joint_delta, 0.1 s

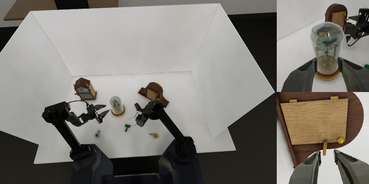R joints 50 46 32 87 -89 -102, 368 -168 96, 80 -59 -2, 1 -2 100, 23. L joints 18 20 60 77 -74 -9, 314 193 132, 54 -80 -26, -83 -55 -2, 39. Camera -163 -31 1092, 53 -1 -85, -6 -100 -2

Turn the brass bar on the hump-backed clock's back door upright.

R500505503502499503499 L500500500500500500499
